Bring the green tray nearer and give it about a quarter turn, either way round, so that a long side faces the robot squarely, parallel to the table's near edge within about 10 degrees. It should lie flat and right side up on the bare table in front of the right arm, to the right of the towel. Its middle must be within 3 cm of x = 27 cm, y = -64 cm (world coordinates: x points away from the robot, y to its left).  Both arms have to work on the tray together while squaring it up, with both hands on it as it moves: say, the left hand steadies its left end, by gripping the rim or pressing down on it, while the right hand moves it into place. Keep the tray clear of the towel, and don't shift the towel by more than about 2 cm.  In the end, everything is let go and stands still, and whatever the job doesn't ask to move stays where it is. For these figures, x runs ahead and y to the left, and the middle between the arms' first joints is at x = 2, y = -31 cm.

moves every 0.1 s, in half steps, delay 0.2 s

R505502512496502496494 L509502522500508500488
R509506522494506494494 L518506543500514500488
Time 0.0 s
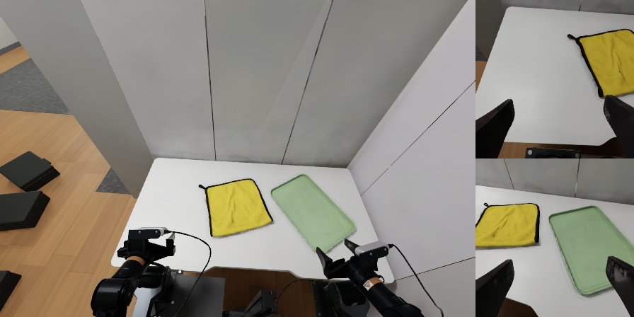C549 R580661305479551583597502523099 L438666311504566575600493501098

R516508533489508491490 L532508566500520500483
R520508543487510487493 L540508580500524500489
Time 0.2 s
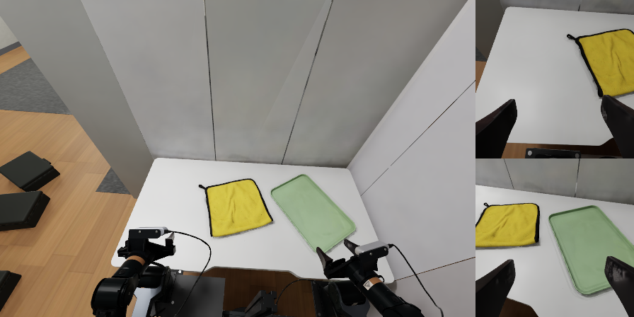C549 R580662305479552583597502523095 L439667313506566575600493498089

R523510547487510485500 L546508584502526500494
R520506537491506486500 L537504562502520500500
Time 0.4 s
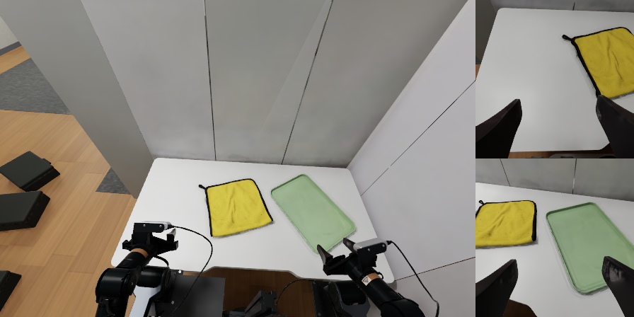C549 R582663309484557581598500519088 L443668320511567573599494490079

R520506537491506488493 L541506560502518498488
R522508539489506489493 L549508561502520498488
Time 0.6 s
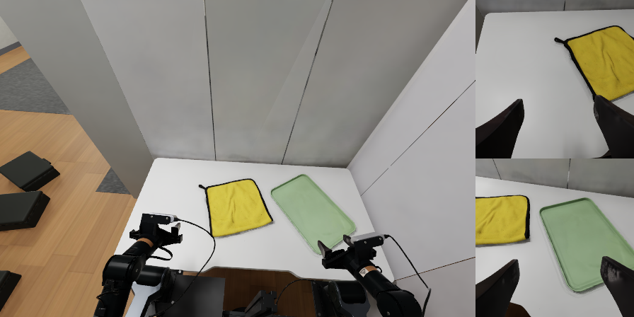C549 R583664311488560579598498517087 L445668325516567572599494484075

R528508545487506487500 L560510569502522498494
R524504535491506488500 L545506554502516498500
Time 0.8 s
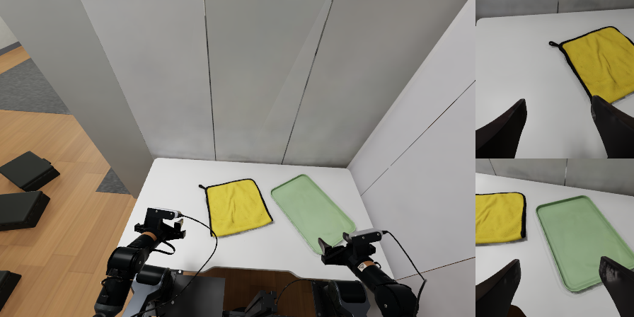C549 R584665314490563577599496516082 L450669330521567571597494478067

R526502537491506488494 L547506552502514500489
R526502541489504489494 L555510553502516500489
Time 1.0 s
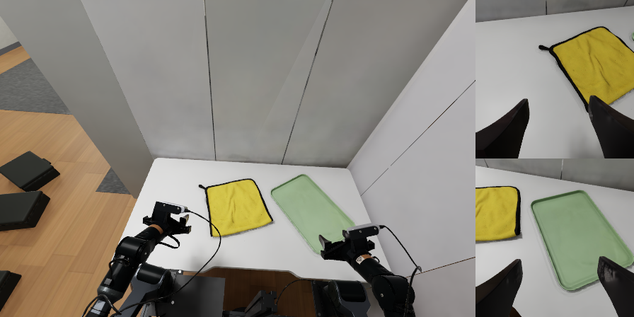C549 R586667316493567574599493515080 L453670334524567570596494473064

R530502546487504487500 L569510560502520498494
R526498537491504488500 L551502549504514498500
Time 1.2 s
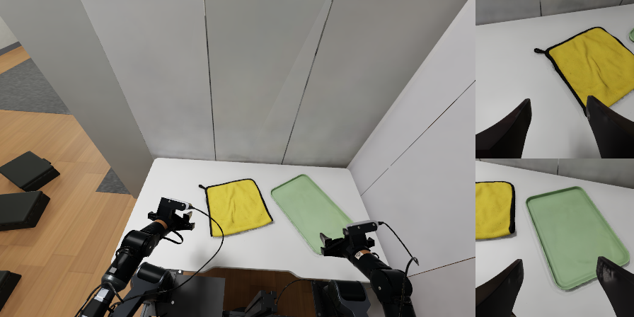C549 R587667318495569572599493514076 L456672336526568568595494470057

R530500536491502488494 L557498549504514498488
R532504538489502489494 L565500549504516498488
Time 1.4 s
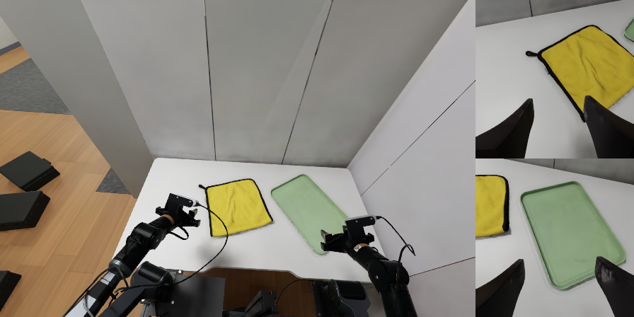C549 R589668321498572569599490514076 L461673341529569567594494465056

R536508544487502487500 L577504554504518498494
R526504537492502492500 L558500543504512498500
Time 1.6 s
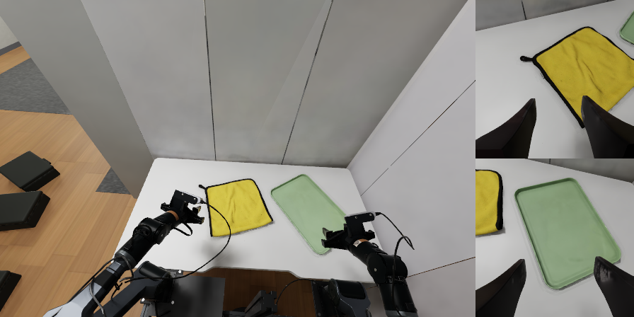C549 R592670324501576566598487513071 L467674345533569565591495460045

R528504537492502492493 L560502541504512498488
R536508538487502491493 L568508540502514498488
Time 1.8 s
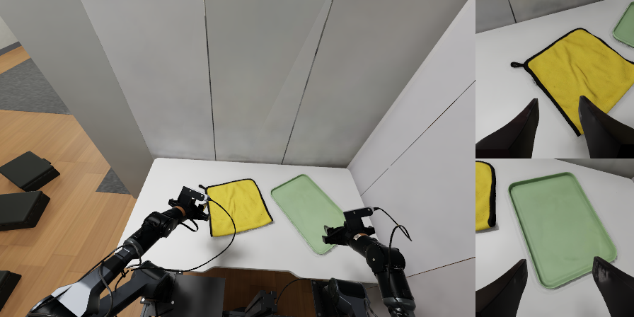C549 R594671326502578563598486513069 L471676348535570563590495456042

R540512544485500489500 L581508546504518498494
R532508534489500491500 L562504537504514498500
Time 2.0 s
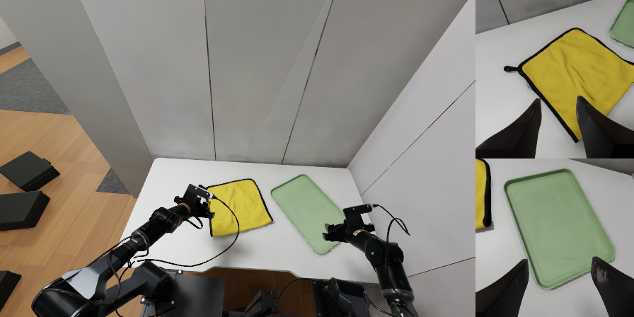C549 R596672328503580560598486513064 L475677350536570561588495453034

R534510534489498491494 L566504533504512498489
R538514536487498491494 L572508532504512498489
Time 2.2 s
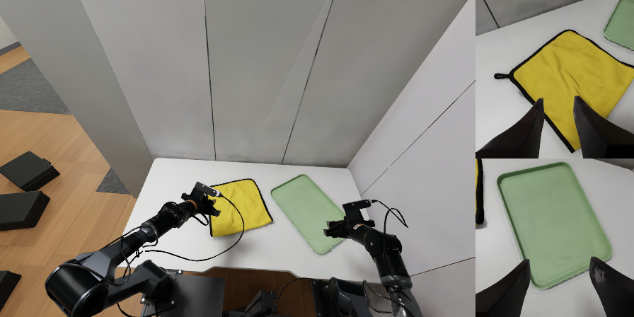C549 R598674331505583556598484514063 L481678353540570559585495448031

R544518542483498489500 L584512538502514496494
R536512534488498493500 L566506531504510496500
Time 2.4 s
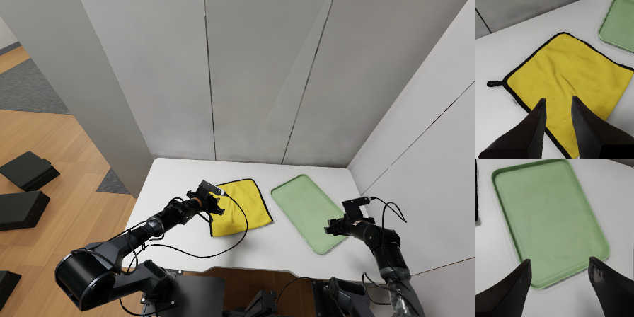C549 R600675332506584553597483515059 L485679354541570558584496446023

R538514534488498493493 L567508526504510496488
R540520534486496493493 L573510526502512498488
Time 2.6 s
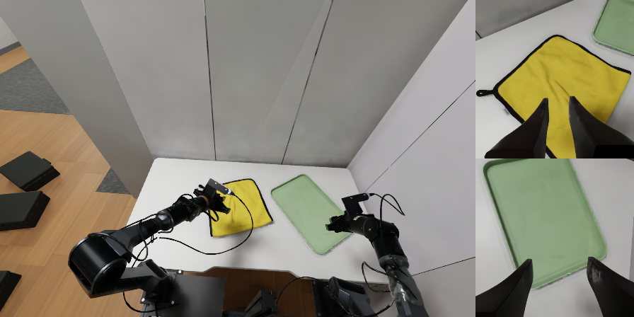C549 R603677335507588548597483517057 L492681357544570556581496442020

R544524538484496493500 L586514530502514498494
R536518532490496493500 L567510524502510498500
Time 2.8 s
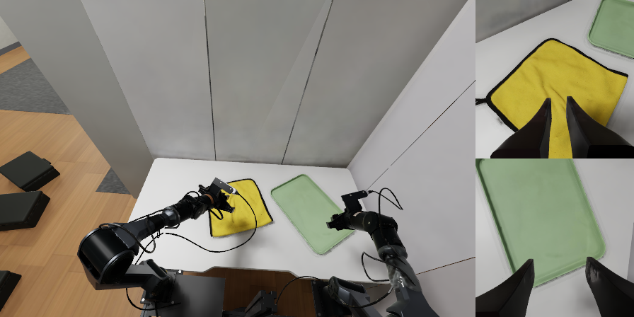C549 R605679337508589544597483518052 L496682358545570555580496440012

R538518530490496495494 L567512522502510496488
R542522532488494495494 L573514522502510496488
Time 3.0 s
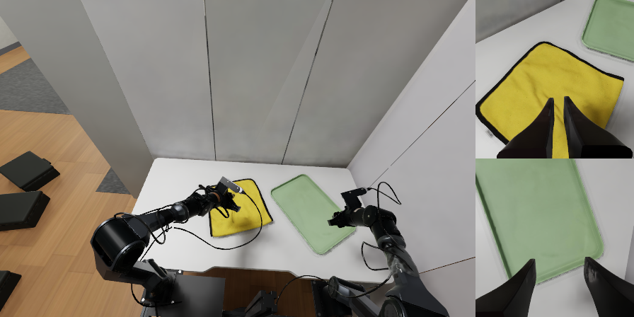C549 R608681339508591540596483520052 L502684360547571553578496437012

R546528536484494495500 L587518523502512496500
R536522528488494497500 L567512518502508496500
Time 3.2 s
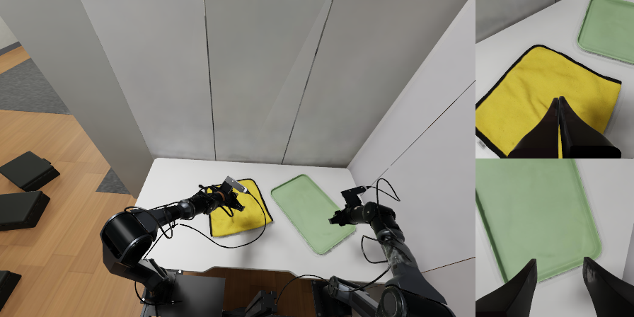C549 R610683341509592537596482521047 L507686361548571552576496435000

R535524526488494497500 L567514518502508498500
R540528528486492497500 L573516518502510498500
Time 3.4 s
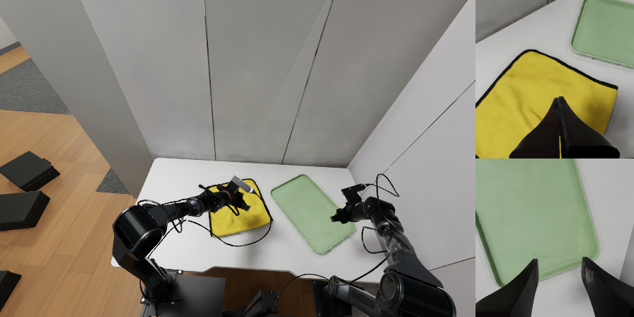C549 R614686344508594533596483524046 L514688363550571550573497432000

R544534530482492497500 L587522519502512498500
R535528522486494497500 L567516514502508498500
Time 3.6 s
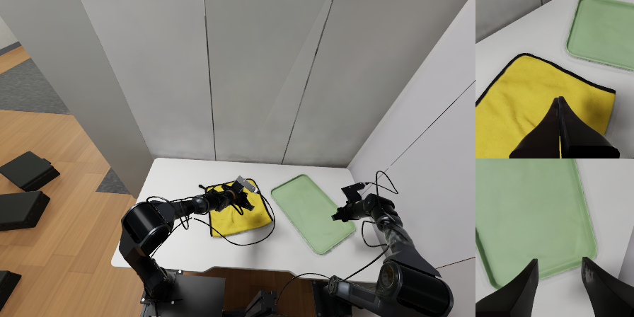C549 R616688346508595530595484526046 L519690364551571548571497430000

R533530518484494499500 L567518514502508496500
R535534520484492499500 L573520516502508496500
